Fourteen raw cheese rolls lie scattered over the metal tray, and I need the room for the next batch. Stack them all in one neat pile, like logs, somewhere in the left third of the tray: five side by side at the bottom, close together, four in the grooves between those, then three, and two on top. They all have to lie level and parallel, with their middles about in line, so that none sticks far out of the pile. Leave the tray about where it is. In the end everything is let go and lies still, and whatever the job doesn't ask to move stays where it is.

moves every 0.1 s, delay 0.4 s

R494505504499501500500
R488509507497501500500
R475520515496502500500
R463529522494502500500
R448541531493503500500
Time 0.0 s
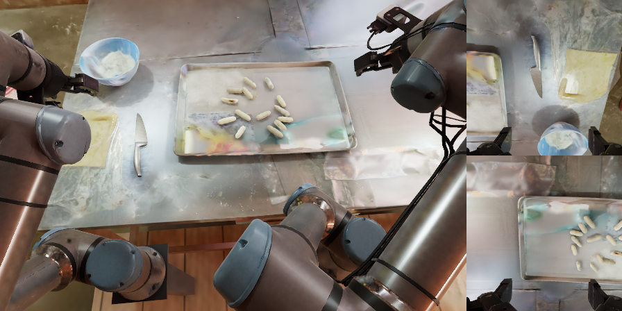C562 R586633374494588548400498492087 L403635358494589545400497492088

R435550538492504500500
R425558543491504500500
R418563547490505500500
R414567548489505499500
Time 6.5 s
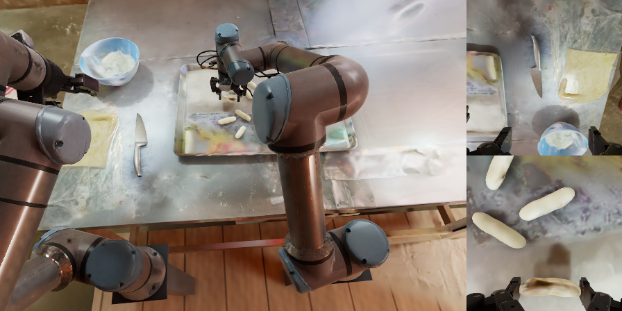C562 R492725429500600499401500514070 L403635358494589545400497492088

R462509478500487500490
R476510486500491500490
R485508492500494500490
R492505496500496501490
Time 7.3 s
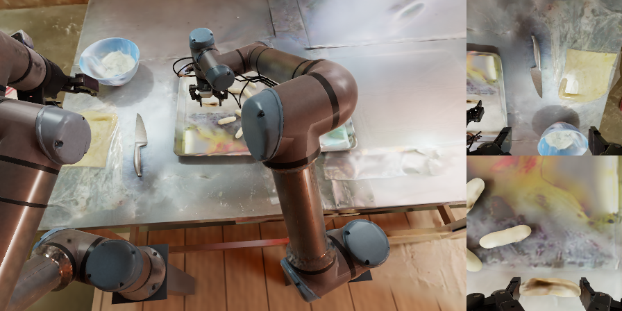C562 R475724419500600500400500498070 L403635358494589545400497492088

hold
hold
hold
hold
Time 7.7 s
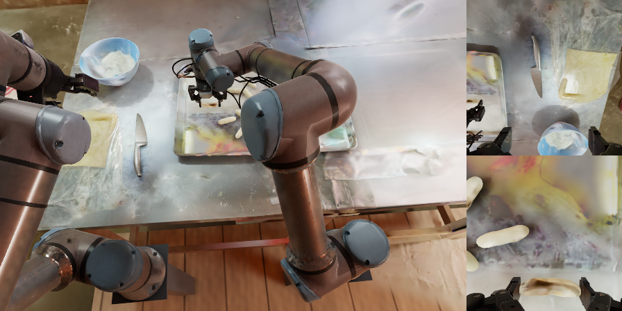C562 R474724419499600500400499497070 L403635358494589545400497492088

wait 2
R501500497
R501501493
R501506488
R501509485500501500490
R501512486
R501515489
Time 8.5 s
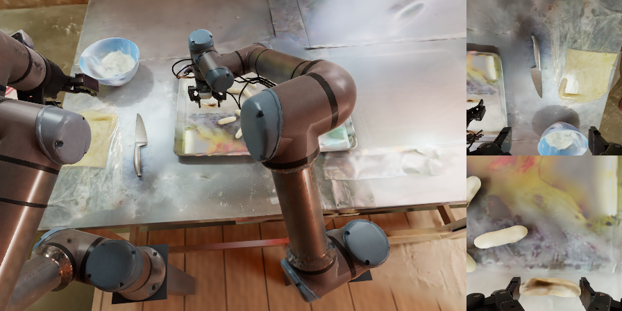C562 R474725418499600500400499497070 L403635358494589545400497492088

R500515493
R500514496
R500512498
R500510499500501499490
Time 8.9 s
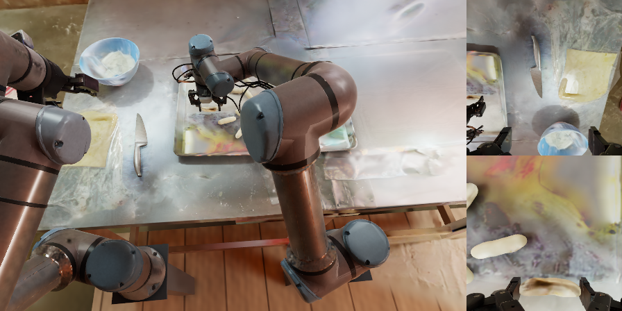C562 R475728415500600499400500497070 L403635358494589545400497492088

R500506499
R500504500
R500502500
hold
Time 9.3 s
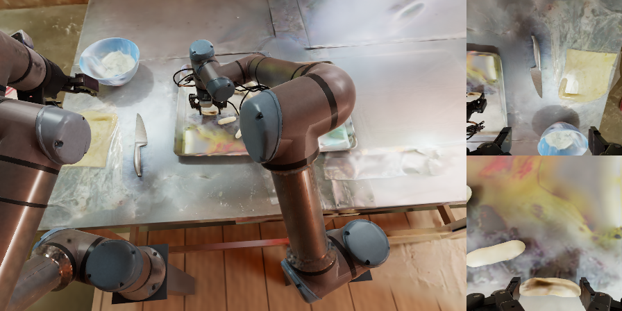C562 R474731414500600500400500498070 L403635358494589545400497492088

hold
hold
R500500500501500500517
R500500500501500501517
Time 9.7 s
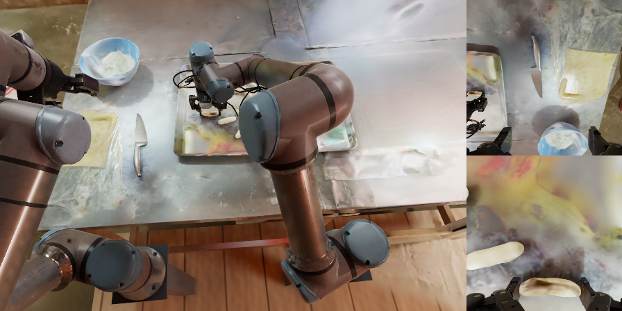C562 R475732414500600500400500498070 L403635358494589545400497492088

R500499500500500501517
R500499500500500500517
R500493500500500500513
R500487500
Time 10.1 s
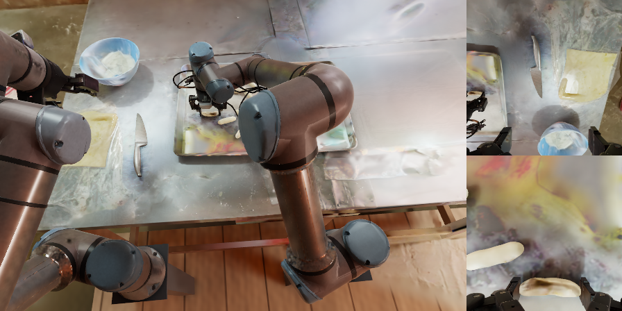C562 R474732414500600500400500498072 L403635358494589545400497492088

R502473500500501500500
R504459500500503500500
R526456499500511500500
R547456498500519500500
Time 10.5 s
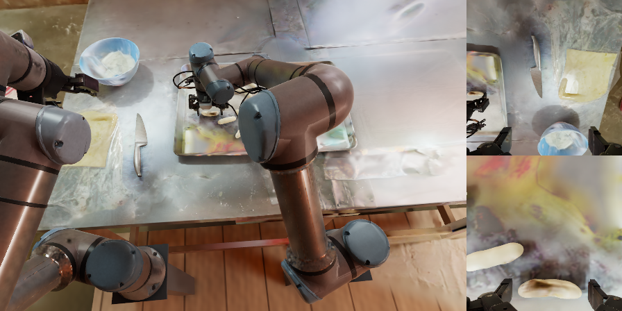C562 R474731414500600500400500498087 L403635358494589545400497492088

R569469498500529500500
R584482496500537500500
R583494496500541500500
R577502496500544500500
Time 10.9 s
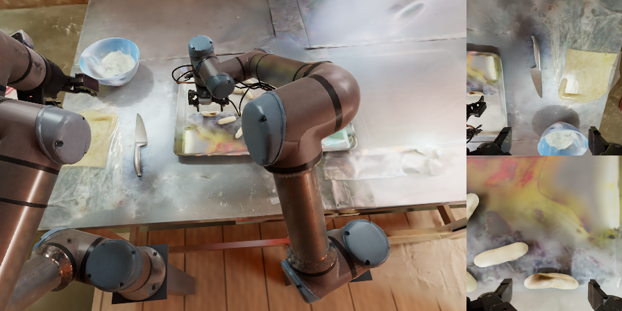C562 R479722414500600500400500506087 L403635358494589545400497492088

R560507496500540500500
R545510497500537500500
R528508498500526500500
R516505499500517500500
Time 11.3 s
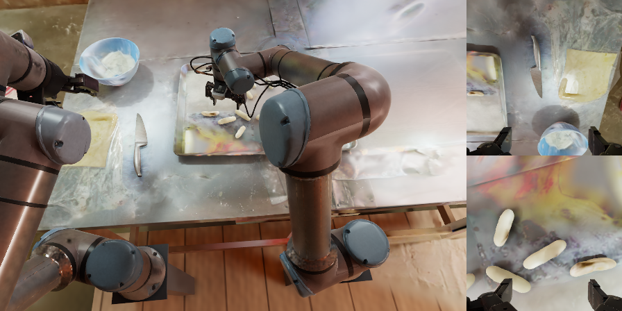C562 R496719413500600500406500533087 L403635358494589545400497492088

R509503499500510500500
R505501500500505500500
R503500500
hold
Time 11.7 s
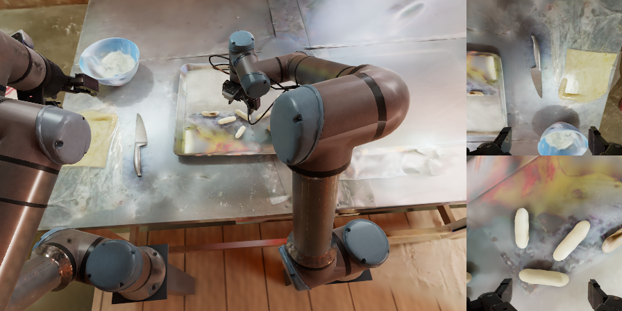C562 R506722412500600500418500558087 L403635358494589545400497492088

hold
hold
hold
hold
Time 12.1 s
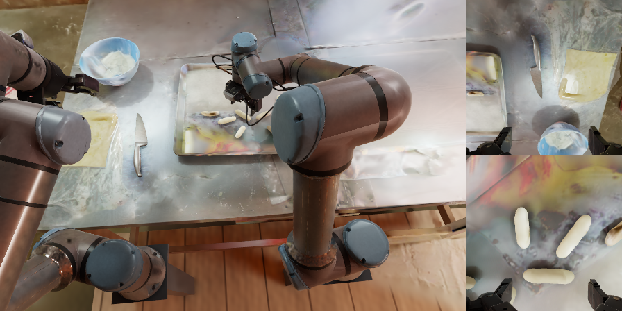C562 R507722412500600500421500561087 L403635358494589545400497492088

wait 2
R499503500
R499507500
R499516500
R499524500
R500529500
R500531500
R500527500
R500523500
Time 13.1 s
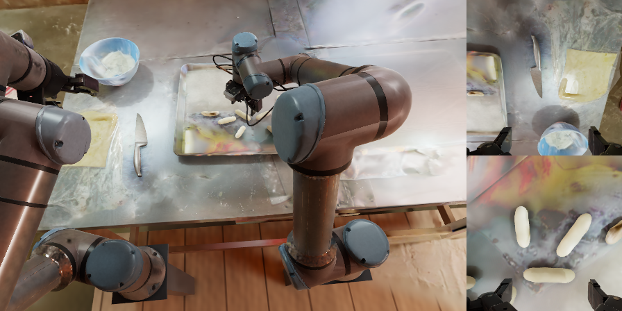C562 R508724412500600500421500561087 L403635358494589545400497492088

R500516500
R500510499
R500506499
R500504499
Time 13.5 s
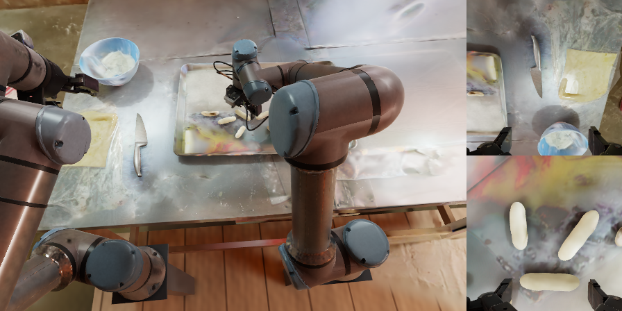C562 R508730412500600500421500561087 L403635358494589545400497492088

R500503500
R500503500
R500502500
hold
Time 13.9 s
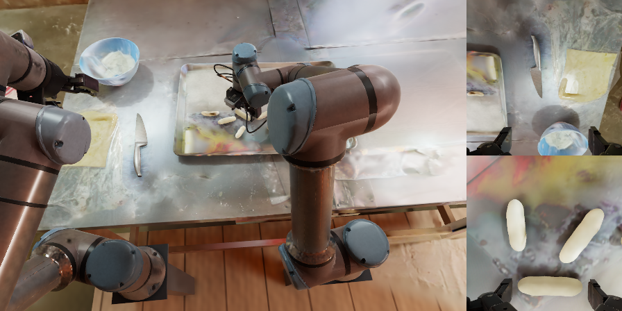C562 R508732412500600500421500561087 L403635358494589545400497492088

hold
hold
hold
hold
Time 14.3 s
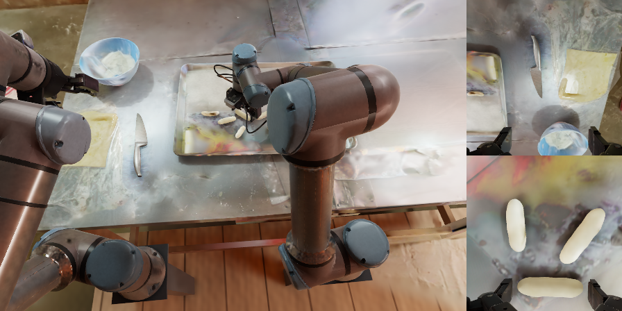C562 R508732412500600500421500561087 L403635358494589545400497492088

R500500500500500500460
R500500500500500500460
R500499500500500500460
hold
R500499500500500500460
R500499500500500500460
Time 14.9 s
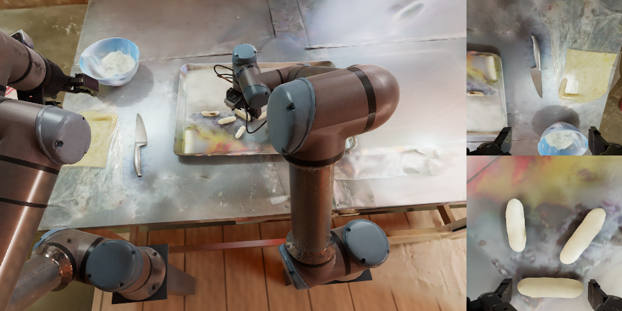C562 R508733412500600500421500561087 L403635358494589545400497492088

R500494500500500500460
R500488500
R495475501500498500490
R491462504500497500490
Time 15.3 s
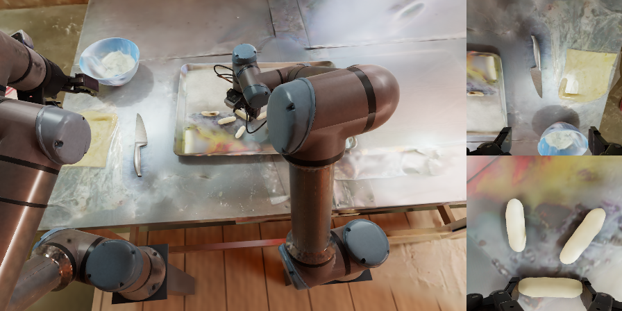C562 R508733412500600500421500561072 L403635358494589545400497492088

R469462512500488500490
R447466519500480500490
R429477526500471500490
R416489529500463500490
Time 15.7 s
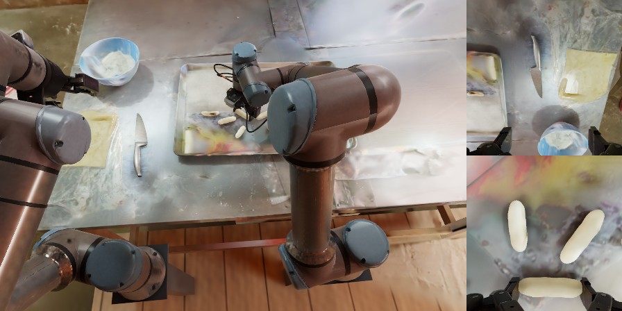C562 R507729412501600500421501561072 L403635358494589545400497492088

R419499528500459500490
R424506526500457500490
R441510519500460500490
R456511514500463500490
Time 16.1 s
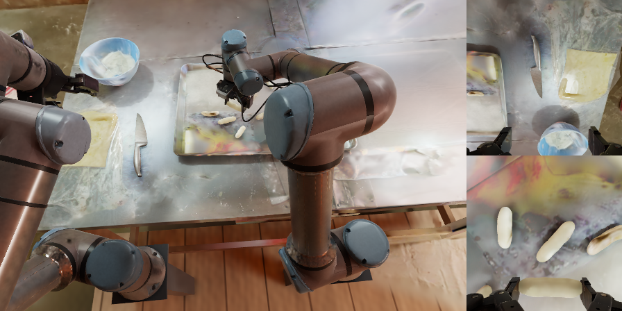C562 R492722418501600500409501542072 L403635358494589545400497492088

R472509509500474500490
R484506505500483500490
R491504503500490500490
R495502501500495500490
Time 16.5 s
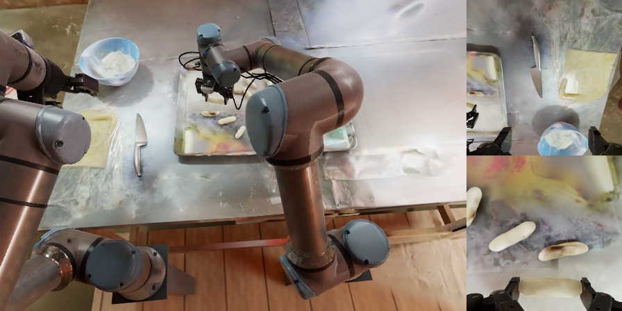C562 R478723423500600500401501513072 L403635358494589545400497492088

R497501500
hold
hold
hold
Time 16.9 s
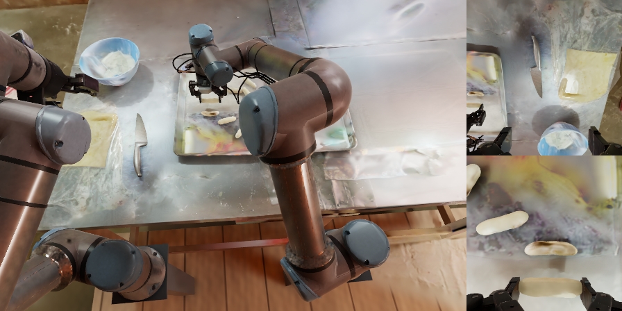C562 R475725424500600500400500499072 L403635358494589545400497492088

hold
hold
hold
R501501497
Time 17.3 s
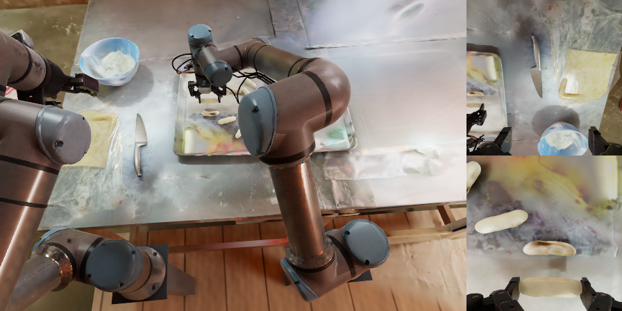C562 R474725424500600500400500498072 L403635358494589545400497492088

R501502494
R502507490
R502511487
R501514489
R501516491
R500515493
R500514495
R500513496
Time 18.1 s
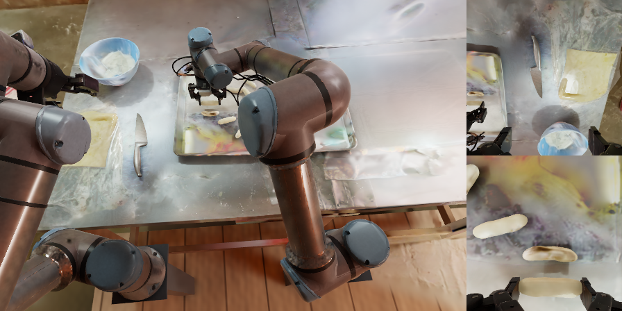C562 R474727422501600499400501498072 L403635358494589545400497492088

R501511497
R501507498
R501504498
R500503499
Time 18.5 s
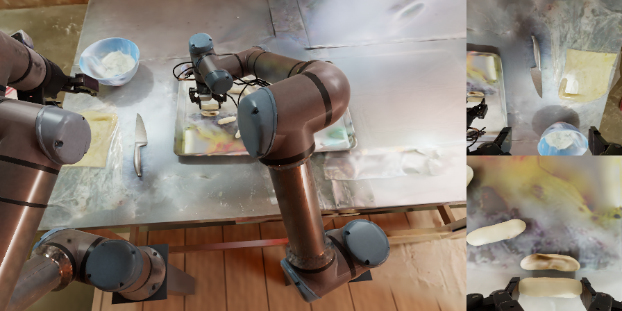C562 R474731420500600500400500498072 L403635358494589545400497492088

hold
hold
hold
R500500500500500500515
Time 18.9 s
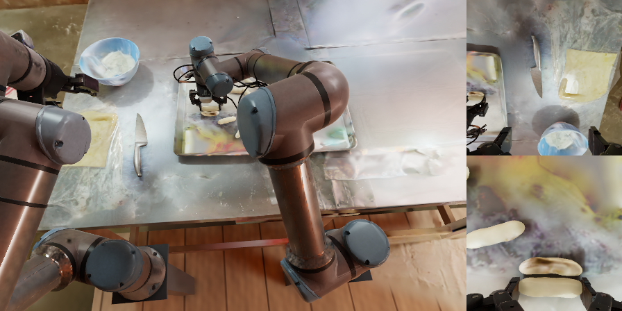C562 R474732420500600500400500498072 L403635358494589545400497492088

R500500500500500500515
R500499500500500500515
R500499500500500500515
R500493500500500500511
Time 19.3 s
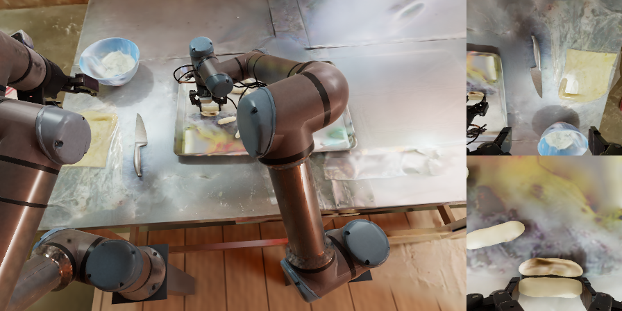C562 R474732420500600500400500498072 L403635358494589545400497492088

R500487500
R502471499
R503454499501498500500
R520453485501493501500
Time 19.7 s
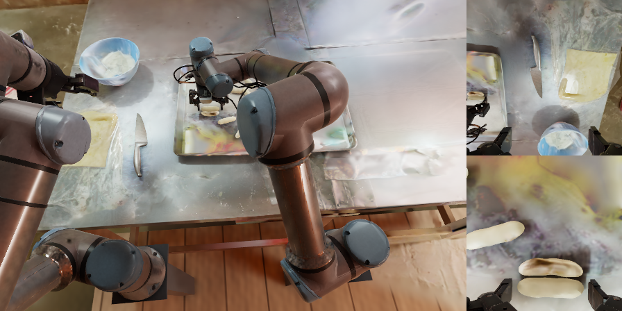C562 R474733420500600500400500498087 L403635358494589545400497492088

R536456472501487501500
R547472463500482501500
R553487458500478500500
R544499465500478500500
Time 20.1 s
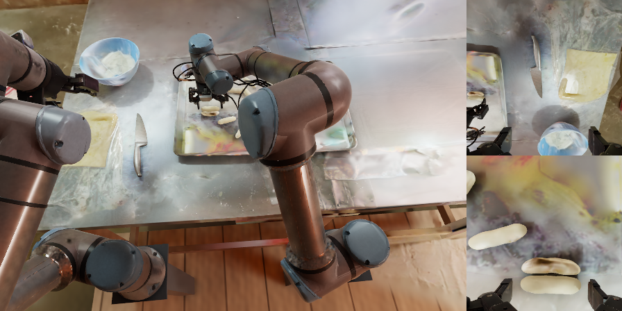C562 R475726419501600500400501497087 L403635358494589545400497492088

R535506473500479500500
R523506483500485500500
R513504491500490500500
R507502496501494501500
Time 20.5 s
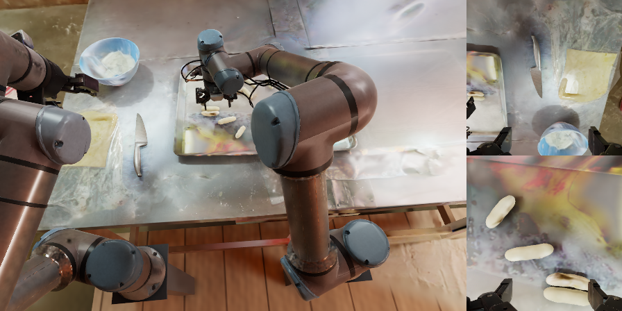C562 R486720410500600500402500482087 L403635358494589545400497492088

R504500499
R502499500
R501498501
R501498501
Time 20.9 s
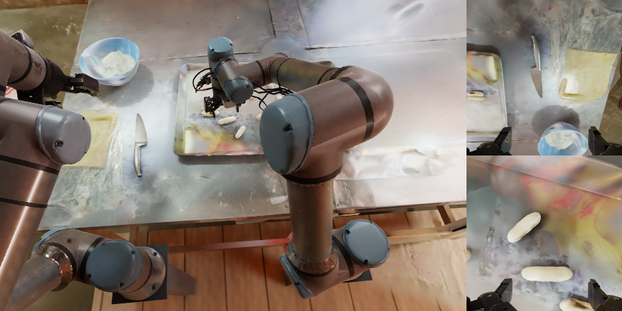C562 R491722406500600499405500470087 L403635358494589545400497492088

R500498501
hold
hold
hold
